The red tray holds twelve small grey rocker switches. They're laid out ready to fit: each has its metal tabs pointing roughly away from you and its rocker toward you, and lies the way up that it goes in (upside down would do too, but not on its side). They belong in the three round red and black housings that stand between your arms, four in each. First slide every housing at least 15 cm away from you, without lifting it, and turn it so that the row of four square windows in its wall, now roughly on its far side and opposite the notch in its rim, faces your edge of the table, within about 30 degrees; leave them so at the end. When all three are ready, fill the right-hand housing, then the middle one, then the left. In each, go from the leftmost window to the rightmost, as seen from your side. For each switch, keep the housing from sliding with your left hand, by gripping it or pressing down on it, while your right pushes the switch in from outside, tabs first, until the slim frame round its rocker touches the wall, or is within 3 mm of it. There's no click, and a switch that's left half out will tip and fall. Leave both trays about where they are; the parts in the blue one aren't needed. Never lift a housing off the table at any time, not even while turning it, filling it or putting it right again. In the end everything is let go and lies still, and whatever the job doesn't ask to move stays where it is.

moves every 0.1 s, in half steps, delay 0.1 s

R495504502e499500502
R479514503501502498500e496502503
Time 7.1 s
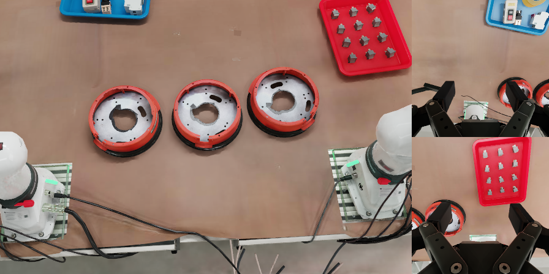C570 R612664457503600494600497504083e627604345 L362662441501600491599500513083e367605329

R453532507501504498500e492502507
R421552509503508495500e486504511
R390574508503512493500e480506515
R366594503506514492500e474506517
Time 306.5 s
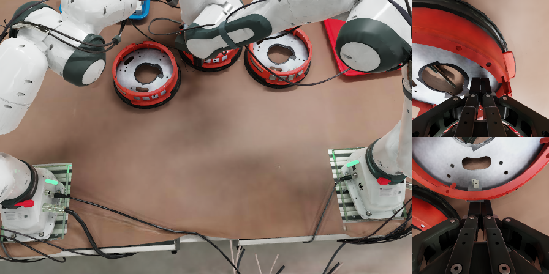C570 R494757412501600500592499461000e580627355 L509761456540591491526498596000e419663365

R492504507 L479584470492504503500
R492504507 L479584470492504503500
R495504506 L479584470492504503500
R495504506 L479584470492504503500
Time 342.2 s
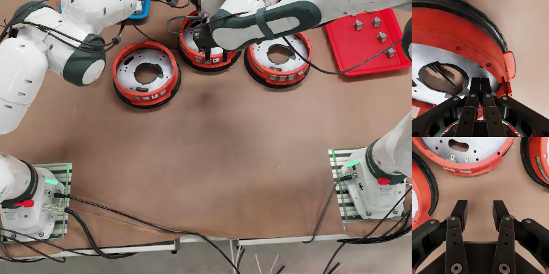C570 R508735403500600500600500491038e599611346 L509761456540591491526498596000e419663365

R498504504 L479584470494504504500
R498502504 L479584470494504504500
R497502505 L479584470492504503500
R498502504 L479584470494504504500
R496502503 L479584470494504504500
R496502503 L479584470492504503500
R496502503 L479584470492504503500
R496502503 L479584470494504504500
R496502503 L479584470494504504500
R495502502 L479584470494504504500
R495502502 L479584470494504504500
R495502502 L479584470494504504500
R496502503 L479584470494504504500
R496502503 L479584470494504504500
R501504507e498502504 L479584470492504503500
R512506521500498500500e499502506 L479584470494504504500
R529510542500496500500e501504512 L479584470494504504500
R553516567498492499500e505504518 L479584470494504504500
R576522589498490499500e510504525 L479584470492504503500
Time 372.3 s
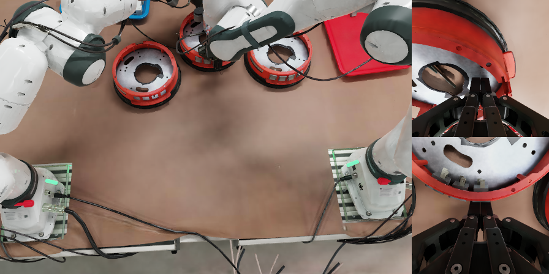C570 R510758411501600500598499519000e588620354 L509761456540591491526498596000e419663365

L479584470492504503500
L479584470492504503500
L479584470492504503500
L479584470494504504500
L479584470494504504500
L479584470494504504500
L479584470492504503500
L479584470492504503500
R500498504 L479584470492504503500
R498498508 L479584470492504503500
R499498506 L479584470492504503500
R499500506 L479584470492504503500
R499500506 L479584470494504504500
R499500506 L479584470492504503500
R499500506 L479584470492504503500
R499500506 L479584470492504503500
R499500506 L479584470492504503500
R499500506 L479584470492504503500
R500498496 L479584470492504503500
R503496484 L479584470494504504500
R504476478500500500514 L479584470494504504500
R506456469499500502508 L479584470492504503500
R507414466499502502527 L479584470492504503500
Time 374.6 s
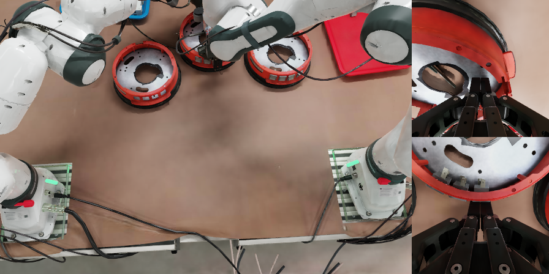C570 R509756411500600501598500520011e590618353 L509761456540591491526498596000e419663365

R512376459500502500515 L479584470492504503500
R519366456498502499529 L479584470492504503500
R523370451497502496516 L479584470492504503500
R525412452495502496510 L479584470492504503500
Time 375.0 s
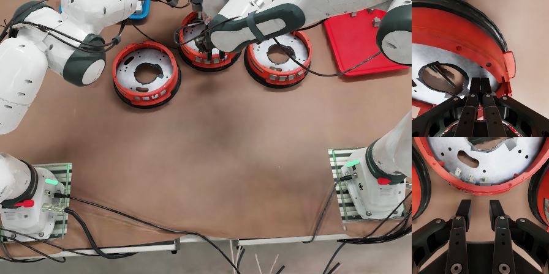C570 R508741411498600502598502520038e594615350 L509761456540591491526498596000e419663365

R525454452495502496500 L479584470492504503500
R523486456494502493500 L479584470492504503500
R522500457494502493500 L479584470492504503500
R520502457494502493500 L479584470492504503500
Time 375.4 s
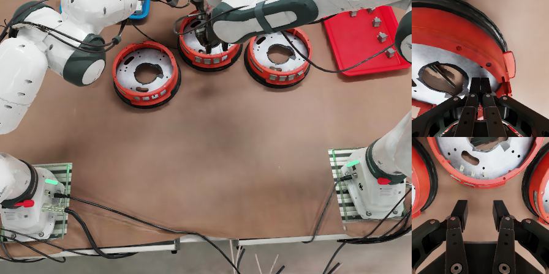C570 R509736410498600502598502520038e598612347 L509761456540591491526498596000e419663365

R517498459496502494500 L479584470492504503500
R514496465495504496500 L479584470492504503500
R512492475 L479584470492504503500
R510488487 L479584470492504503500
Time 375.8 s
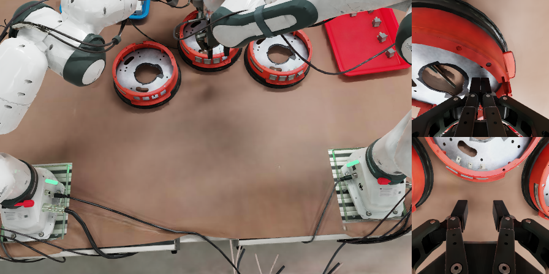C570 R510737406501600500598499520038e598612347 L509761456540591491526498596000e419663365

R506490496 L479584470492504503500
R504494500 L479584470492504503500
L479584470492504503500
R497504501 L479584470492504503500
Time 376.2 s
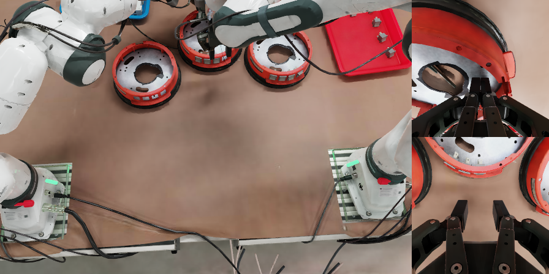C570 R511735405501600500598499519038e599611345 L509761456540591491526498596000e419663365

R496504500 L479584470492504503500
R494504499 L479584470492504503500
R494504499 L479584470492504503500
R494504499 L479584470492504503500
R493504501 L479584470492504503500
R493504501 L479584470492504503500
R495504502 L479584470492504503500
R495504502 L479584470492504503500
R495504502 L479584470492504503500
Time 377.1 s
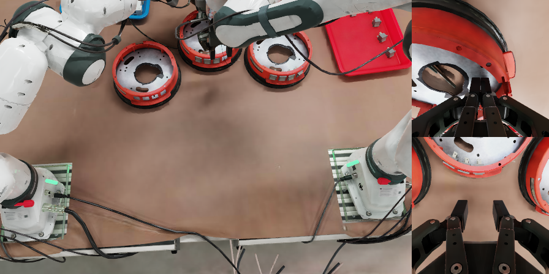C570 R512735405501600500598499519038e599611345 L509761456540591491526498596000e419663365

R495504502 L479584470492504503500
R495504502 L479584470492504503500
R495502502 L479584470492504503500
R494500504 L479584470492504503500
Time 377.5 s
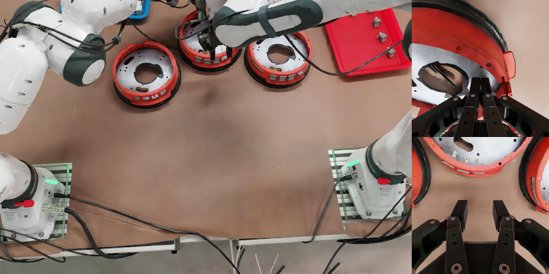C570 R512736405501600500598499518038e599611346 L509761456540591491526498596000e419663365

R494500504 L479584470492504503500
R494498504 L479584470492504503500
R496500503 L479584470492504503500
L479584470492504503500
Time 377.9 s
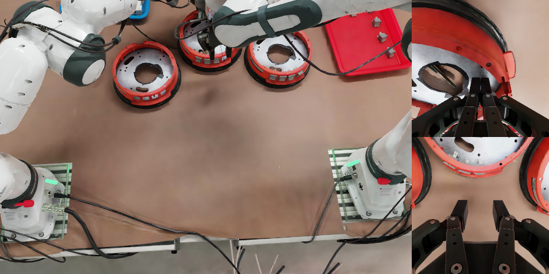C570 R511735405500600500598500518038e599611346 L509761456540591491526498596000e419663365

L479584470492504503500
R504500506e502500501 L479584470492504503500
R514504522500498500500e502502505 L479584470492504503500
R531508548500496500500e502504514 L479584470492504503500
R553512576498494499500e504506524 L479584470492504503500
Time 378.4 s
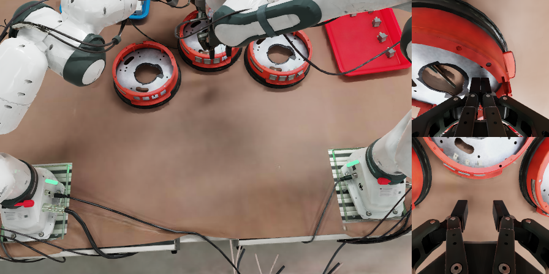C570 R512736407500600500598500519038e599611347 L509761456540591491526498596000e419663365

R575518604496492498500e505510536 L479584470492504503500
R598524626496492498500e507514545 L479584470492504503500
R621528643495492497500e510516553 L479584470492504503500
R643530651495490497500e513520557 L479584470492504503500
